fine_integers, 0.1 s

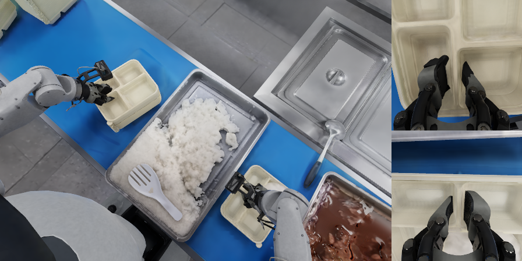R 398 -230 24, -1 35 -94, 100 2 0, 16. L 344 408 100, 48 -14 -87, -27 -96 0, 18. Camera 263 -96 902, 22 18 -96, 63 -77 0
39754,-22999,2404,-20030,-20500,-3601,1624,34442,40764,9957,29368,-4050,7874,1833

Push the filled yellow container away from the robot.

39732,-23027,2399,-20043,-20490,-3577,0,34449,40764,9954,29367,-4050,7874,0
